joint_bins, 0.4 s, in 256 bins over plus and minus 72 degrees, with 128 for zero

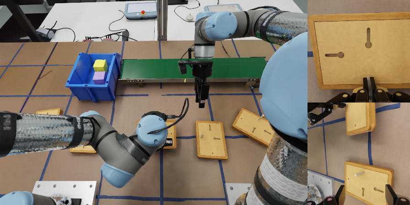R joints 97 -69 93 -77 -85 -83, 400 -164 150, -59 0 -81, 81 0 -59, 61. L joints -134 -99 -137 -24 102 -42, 259 17 63, 27 0 -96, 1 -100 0, 7. Camera 3 -7 746, 56 4 -83, 2 -100 -4

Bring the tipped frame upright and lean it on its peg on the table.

144 136 121 130 138 139 179 112 111 121 163 152 119 0
